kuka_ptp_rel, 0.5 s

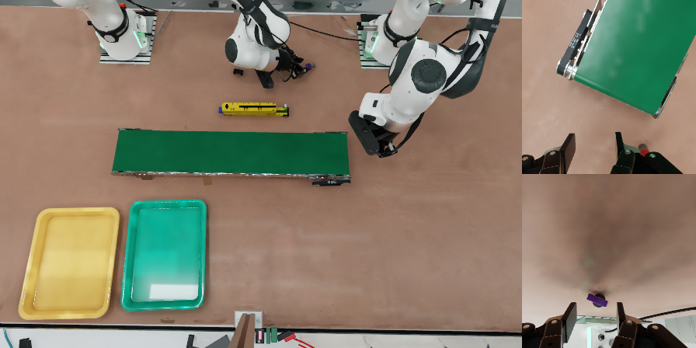R joints 72 40 6 -108 115 152 34, 88 184 33, -32 73 -61, -92 -40 0, 47. L joints -35 2 16 -134 -1 136 46, 478 357 164, 0 0 -100, -91 -42 0, 47. Camera 865 19 1036, -32 1 -95, -1 100 1

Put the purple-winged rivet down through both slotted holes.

R: PTP_REL {A1 0.56, A2 1.98, A3 0.03, A4 2.25, A5 0.18, A6 0.46, A7 0.10}
L: GRIP(47.0)
